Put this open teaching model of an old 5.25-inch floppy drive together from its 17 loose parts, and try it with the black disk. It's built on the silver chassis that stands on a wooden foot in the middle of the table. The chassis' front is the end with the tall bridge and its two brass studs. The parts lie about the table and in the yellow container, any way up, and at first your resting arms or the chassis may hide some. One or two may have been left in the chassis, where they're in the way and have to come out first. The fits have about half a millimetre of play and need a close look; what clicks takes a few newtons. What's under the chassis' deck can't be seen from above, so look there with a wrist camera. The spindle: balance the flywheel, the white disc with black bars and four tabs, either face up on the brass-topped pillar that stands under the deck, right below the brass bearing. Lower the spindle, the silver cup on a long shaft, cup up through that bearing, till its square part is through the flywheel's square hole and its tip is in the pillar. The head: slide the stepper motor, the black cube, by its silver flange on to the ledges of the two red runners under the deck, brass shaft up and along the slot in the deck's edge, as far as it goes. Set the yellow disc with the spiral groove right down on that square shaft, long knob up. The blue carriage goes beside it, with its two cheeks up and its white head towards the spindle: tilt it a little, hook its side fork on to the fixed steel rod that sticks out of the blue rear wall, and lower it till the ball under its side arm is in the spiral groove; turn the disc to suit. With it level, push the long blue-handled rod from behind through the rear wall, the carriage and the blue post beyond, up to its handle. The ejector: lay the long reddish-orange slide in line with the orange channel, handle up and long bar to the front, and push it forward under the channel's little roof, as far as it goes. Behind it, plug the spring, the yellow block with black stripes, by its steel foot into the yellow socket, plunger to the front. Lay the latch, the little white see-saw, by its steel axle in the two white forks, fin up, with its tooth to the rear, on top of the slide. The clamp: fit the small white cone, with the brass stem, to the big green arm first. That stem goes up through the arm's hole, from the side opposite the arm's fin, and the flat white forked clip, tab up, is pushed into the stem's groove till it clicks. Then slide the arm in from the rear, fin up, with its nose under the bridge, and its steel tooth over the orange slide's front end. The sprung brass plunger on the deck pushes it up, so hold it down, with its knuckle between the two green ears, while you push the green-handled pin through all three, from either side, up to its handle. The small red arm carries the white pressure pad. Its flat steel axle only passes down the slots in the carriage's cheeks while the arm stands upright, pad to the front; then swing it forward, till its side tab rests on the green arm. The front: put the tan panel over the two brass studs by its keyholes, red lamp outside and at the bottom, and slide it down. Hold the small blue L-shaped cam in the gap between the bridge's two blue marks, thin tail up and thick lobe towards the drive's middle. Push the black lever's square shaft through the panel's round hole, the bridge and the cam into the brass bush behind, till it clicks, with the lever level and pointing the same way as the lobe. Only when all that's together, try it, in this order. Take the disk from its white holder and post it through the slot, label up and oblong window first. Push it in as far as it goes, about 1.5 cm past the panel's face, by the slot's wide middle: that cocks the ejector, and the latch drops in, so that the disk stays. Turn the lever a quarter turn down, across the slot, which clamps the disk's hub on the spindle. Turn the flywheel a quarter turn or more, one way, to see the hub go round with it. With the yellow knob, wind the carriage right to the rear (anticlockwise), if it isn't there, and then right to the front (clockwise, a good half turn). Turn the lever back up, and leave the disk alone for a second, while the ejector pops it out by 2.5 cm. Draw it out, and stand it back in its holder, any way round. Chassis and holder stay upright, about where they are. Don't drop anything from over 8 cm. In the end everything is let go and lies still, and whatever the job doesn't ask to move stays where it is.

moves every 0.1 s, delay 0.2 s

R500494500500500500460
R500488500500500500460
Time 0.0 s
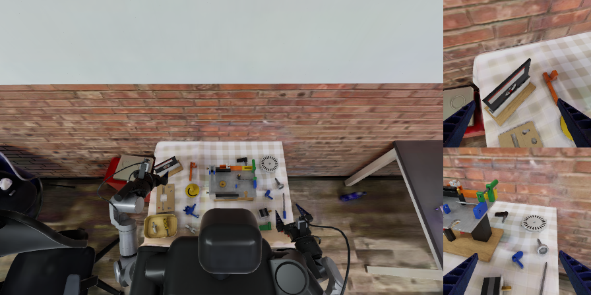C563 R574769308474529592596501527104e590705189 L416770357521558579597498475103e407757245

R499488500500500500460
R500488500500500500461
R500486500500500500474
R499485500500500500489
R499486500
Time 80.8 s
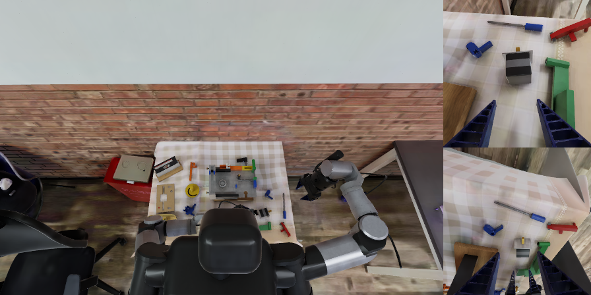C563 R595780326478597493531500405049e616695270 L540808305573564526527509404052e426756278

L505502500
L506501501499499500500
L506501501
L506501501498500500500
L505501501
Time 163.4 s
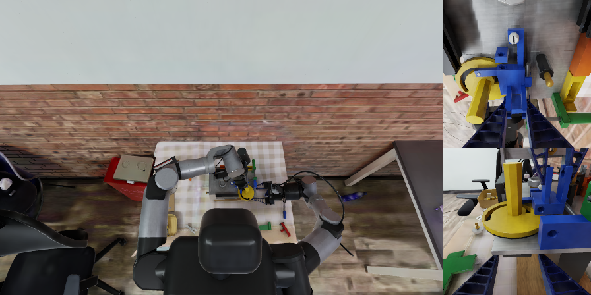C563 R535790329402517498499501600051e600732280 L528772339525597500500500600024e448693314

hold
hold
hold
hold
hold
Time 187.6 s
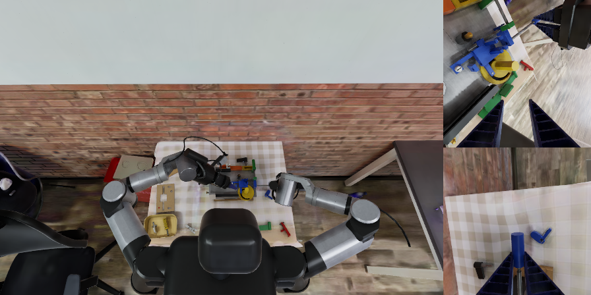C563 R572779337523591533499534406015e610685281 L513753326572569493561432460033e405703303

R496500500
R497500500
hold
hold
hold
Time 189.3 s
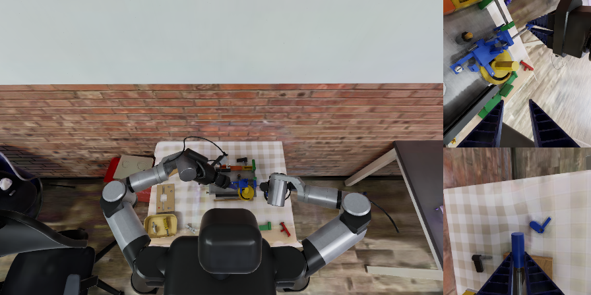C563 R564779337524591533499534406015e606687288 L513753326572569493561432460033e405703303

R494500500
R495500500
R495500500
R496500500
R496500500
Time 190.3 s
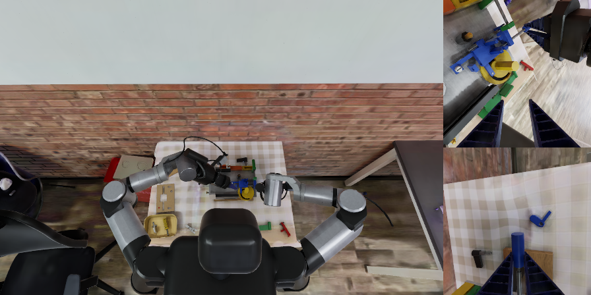C563 R560779337524591533499534406015e604688291 L513753326572569493561432460033e405703303

hold
hold
hold
R494500500499500501504
R489500500
R491500501
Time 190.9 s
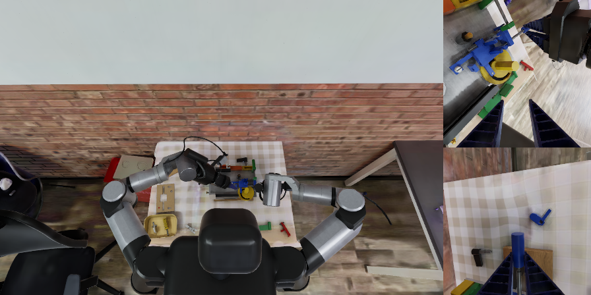C563 R559779337524591533499534406015e603689292 L513753326572569493561432460033e405703303

R492501501
R491501500
R490500500
R490500500
R489500500
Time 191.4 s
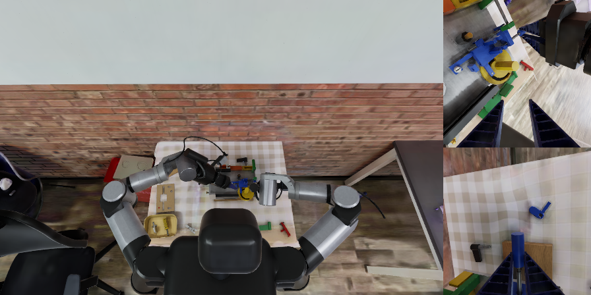C563 R555779337524591533499534406015e600690295 L513753326572569493561432460033e405703303

R490501500
R490501500
R492500500
R494500500
R494500500
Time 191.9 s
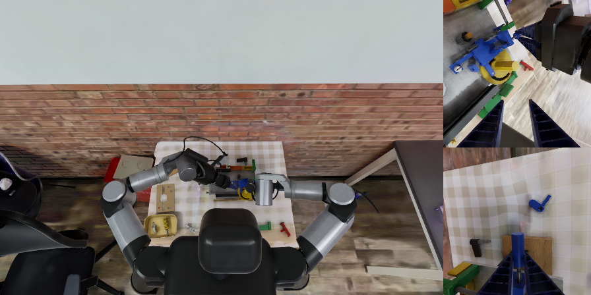C563 R550779337523592533499534406015e597691297 L513753326572569493561432460033e405703303

R495500500
R494500500
R495500500
R495500500
R495501500
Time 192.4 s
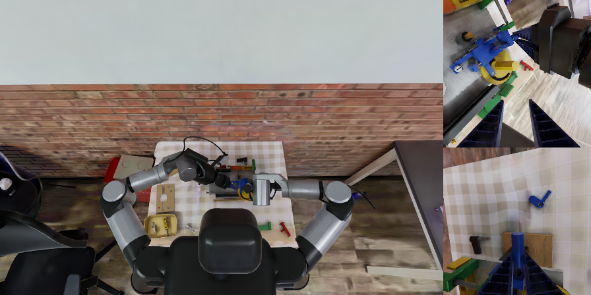C563 R548779337523592533499534406015e595691299 L513753326572569493561432460033e405703303

R497501500
R497500500
R496500500
R496500500
R495501500
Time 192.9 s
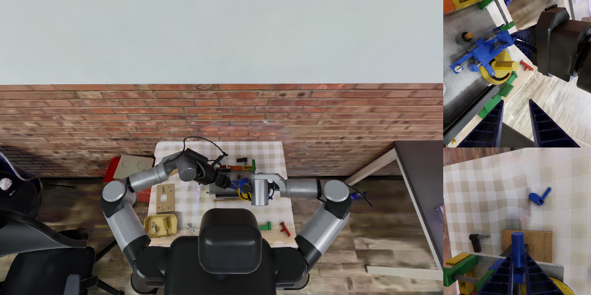C563 R546779337524591533499534406015e594692300 L513753326572569493561432460033e405703303

R495501500
R496500499
R498500499
R498501500
R498501500
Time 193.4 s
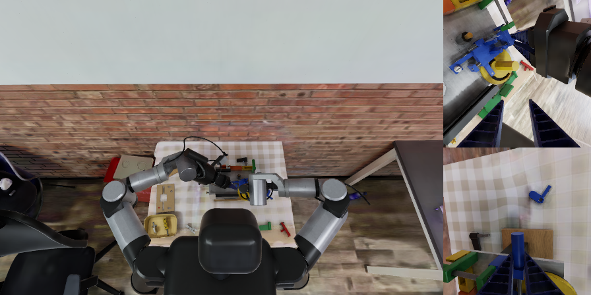C563 R545779337524591533499534406015e593692301 L513753326572569493561432460033e405703303

R498501499
R498501499
R498501500
R498501500
R498500499
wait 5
R498500500500500500514
R498500500500500500509
R502500500
R503500501
R502500501
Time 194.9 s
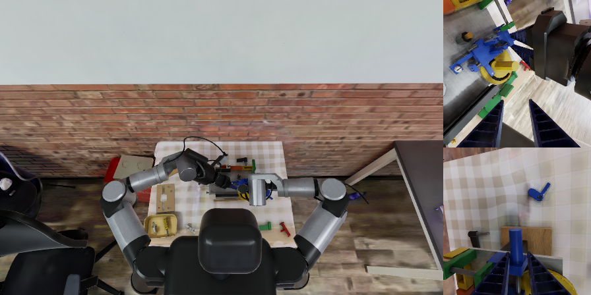C563 R544779336523592532499533406024e592692301 L513753326572569493561432460033e405702303

R502500500
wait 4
L495497503501499500500
L491493506501498501500
L490491508501498502500
L491491507501498502500
L492493507501498502500
R500497499 L490495507501498502500
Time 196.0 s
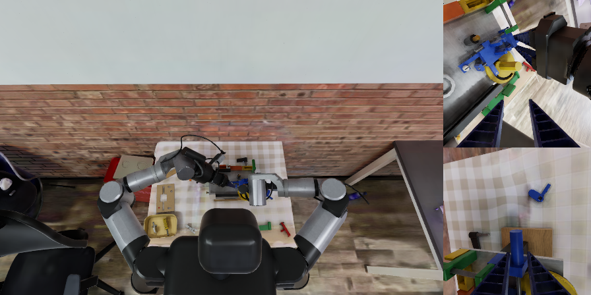C563 R544779336524592533499534406024e592692301 L509750329571571496564434460033e403700302

R499495498 L489495508502498503500
R497494499 L488494508502497503500
R497494499 L488494508502497503500
R497493498 L488495508501498503500
R497493498 L489494508501498502500
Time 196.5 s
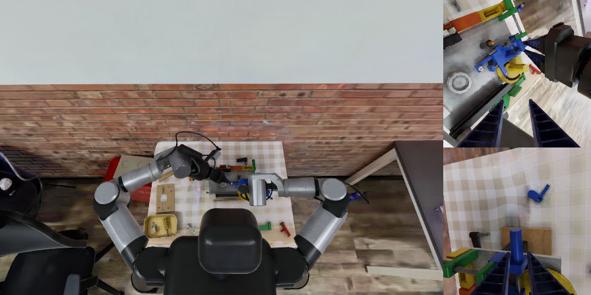C563 R544777336524592532499534406024e592691301 L504748332567574501568438461033e401697301

R497493499 L488494509502497502500
R498495499 L490496507502498502500
R498496499500500501515 L490498506501498503500
R498496498500501501515 L488499507501497503500
R497496499500501501508 L487500509502497503500
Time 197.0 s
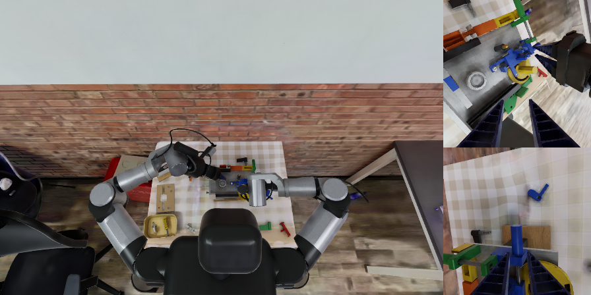C563 R544774335524592532499533406030e592690301 L499746336564577504572442462033e399694300

R497496499 L487501508502498503500
R498495499 L487500507502497503500
R498495499500501501500 L486500508502497504500
R498496499 L487500507501498504500e497501498
R498496499500501501500 L489500507501497503500e497502498
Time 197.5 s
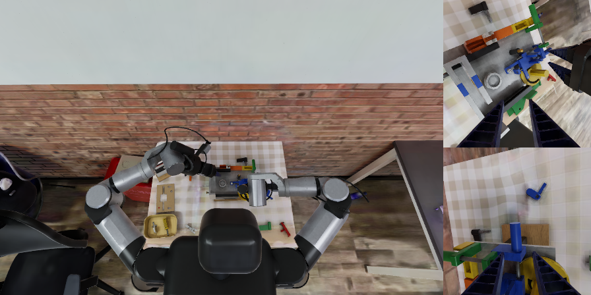C563 R543773334523592531497533406038e593689301 L492746340559580510577448464033e398692298

R498497499499502502500 L490503506501497502500
R498498499499503503500 L488506506501498503500
R498498500499504503500 L487507507501497503500
R499499499499504503500 L486506507502497503500
R499499500499503503500 L486506506502497503500
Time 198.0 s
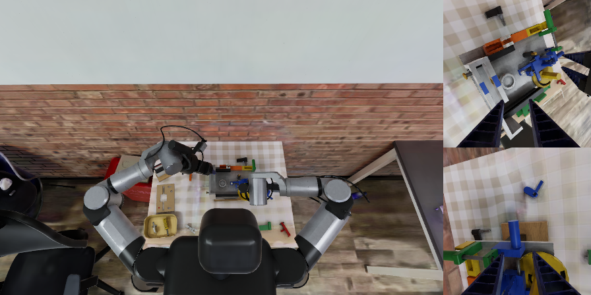C563 R543771333522593529492531405038e593688300 L487747344554583515581453466033e397691297

R499499499498503503500 L488507506501497503500
R498498500498504504500 L488507506501497503500
R498499500499503503500 L489506506501497503500
R499499500499503503500 L489507505501497503500
R499499500499504503500 L489509505501498503500
